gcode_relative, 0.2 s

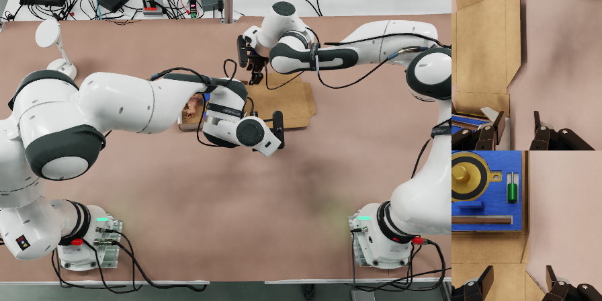R 593 -81 83, 0 24 -97, 100 9 2, 70. L 322 -89 116, 40 -13 -91, -91 -6 -40, 40. Camera -91 14 1037, 34 1 -94, 0 -100 -1

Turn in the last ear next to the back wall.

T1 G91 G1 X-10.1 Y-0.7 Z-10.7 A-0.1 B0.1 C0.1 S69.9
T2 G91 G1 X-0.3 Y-13.9 Z-1.5 A0.0 B-0.4 C0.0 S39.5
